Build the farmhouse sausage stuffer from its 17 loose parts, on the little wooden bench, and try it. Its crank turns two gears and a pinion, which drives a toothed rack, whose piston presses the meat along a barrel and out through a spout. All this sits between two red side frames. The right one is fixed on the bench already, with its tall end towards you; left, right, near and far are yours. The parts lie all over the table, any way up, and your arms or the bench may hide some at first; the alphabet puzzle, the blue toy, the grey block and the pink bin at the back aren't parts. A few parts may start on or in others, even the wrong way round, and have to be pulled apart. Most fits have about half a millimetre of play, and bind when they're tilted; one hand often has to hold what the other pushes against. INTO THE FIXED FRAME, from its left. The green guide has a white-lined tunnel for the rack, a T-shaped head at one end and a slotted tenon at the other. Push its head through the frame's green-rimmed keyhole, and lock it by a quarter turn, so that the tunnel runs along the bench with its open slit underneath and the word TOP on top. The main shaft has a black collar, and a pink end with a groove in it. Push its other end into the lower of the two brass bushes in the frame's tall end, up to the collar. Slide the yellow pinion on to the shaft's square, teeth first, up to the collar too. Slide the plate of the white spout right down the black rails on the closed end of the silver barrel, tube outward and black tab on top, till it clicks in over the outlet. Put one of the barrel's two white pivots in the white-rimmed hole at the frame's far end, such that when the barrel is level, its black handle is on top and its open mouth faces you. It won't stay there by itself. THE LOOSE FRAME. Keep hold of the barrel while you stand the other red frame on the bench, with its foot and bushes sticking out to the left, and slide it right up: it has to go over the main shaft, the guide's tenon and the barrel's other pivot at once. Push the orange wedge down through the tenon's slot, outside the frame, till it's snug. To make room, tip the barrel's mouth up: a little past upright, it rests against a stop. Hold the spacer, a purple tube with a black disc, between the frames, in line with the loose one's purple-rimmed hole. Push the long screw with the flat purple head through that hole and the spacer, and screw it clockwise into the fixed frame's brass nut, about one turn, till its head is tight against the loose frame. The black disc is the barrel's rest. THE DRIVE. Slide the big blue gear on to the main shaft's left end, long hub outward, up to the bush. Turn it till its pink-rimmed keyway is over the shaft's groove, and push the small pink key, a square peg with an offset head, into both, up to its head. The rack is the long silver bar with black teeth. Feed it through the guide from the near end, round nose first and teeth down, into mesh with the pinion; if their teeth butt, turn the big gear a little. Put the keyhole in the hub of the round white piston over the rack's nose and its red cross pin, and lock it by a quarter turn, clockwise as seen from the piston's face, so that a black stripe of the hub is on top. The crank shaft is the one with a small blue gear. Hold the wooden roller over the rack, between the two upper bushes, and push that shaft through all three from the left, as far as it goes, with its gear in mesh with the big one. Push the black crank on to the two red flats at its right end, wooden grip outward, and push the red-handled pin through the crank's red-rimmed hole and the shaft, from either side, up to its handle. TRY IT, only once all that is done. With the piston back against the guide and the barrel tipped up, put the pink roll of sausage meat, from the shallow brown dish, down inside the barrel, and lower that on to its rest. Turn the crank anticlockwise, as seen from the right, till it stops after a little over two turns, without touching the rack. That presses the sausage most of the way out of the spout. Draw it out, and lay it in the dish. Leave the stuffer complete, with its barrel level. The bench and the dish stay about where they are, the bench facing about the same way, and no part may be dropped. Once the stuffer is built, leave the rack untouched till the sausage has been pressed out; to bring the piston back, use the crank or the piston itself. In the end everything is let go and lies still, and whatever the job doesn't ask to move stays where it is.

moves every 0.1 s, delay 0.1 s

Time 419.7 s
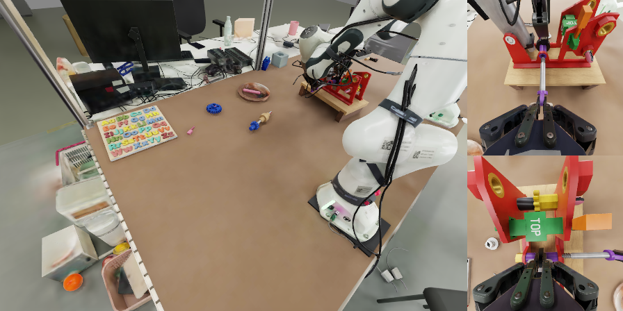C550 R668634515506600496413503450012e774519519 L627639493548583527551499414010e615515380

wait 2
L502500501
L505500503
L506500504
L505500504
L505501503
L504501503
L504500503
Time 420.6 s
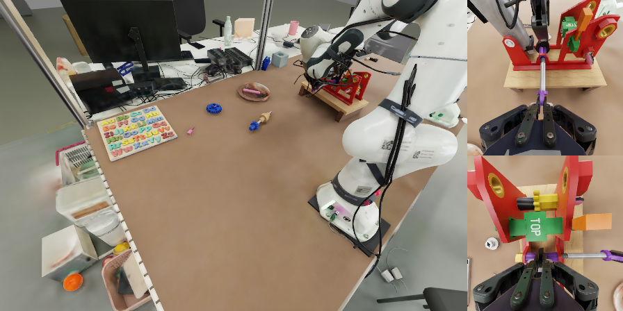C550 R668634515506600496413503450012e774519519 L629638494548583528550499414010e616516380

L504500503
L505500503
L506500503
L506500503
L507501503
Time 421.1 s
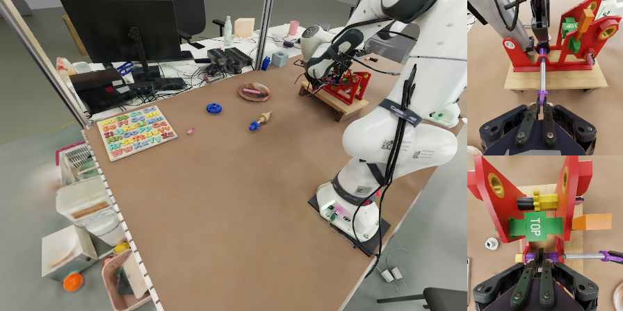C550 R668634515506600496413503450012e774519519 L630638495548583528550500413010e616516381

L507501502
L507501502
L507501502
L507501502
L506501501
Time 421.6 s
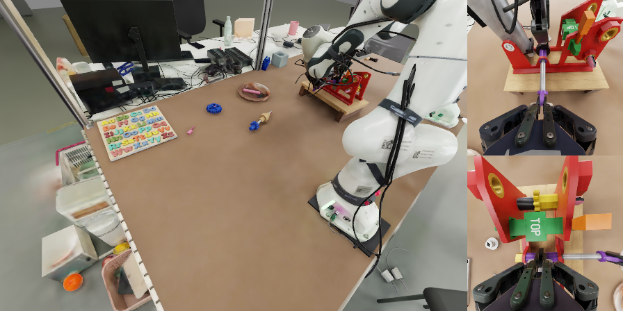C550 R668634515506600496413503450012e774519519 L631638496548583528550501413010e616516381

L505501500498498499491
L504500500498498499491
L503500499498498499491
L503500499
L503500499
L503500499
L502500499
L502500499
